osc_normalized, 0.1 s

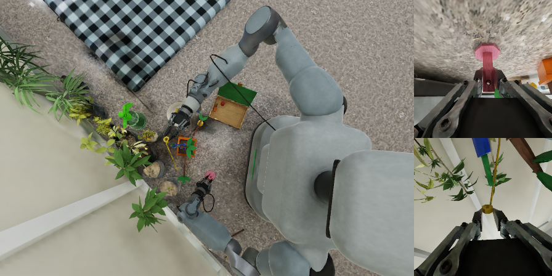R 464 -65 450, 37 88 29, -92 30 26, 24. L 252 121 48, -33 -57 -75, 86 -51 0, 21. Camera 286 -44 1251, 2 -6 -100, -99 -15 -1

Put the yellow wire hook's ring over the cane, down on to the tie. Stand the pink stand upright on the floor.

[-0.021, 0.023, -0.021, -0.054, -0.057, 0.023, 1.00, 0.000, 0.000, 0.000, 0.000, 0.000, 0.000, 1.00]
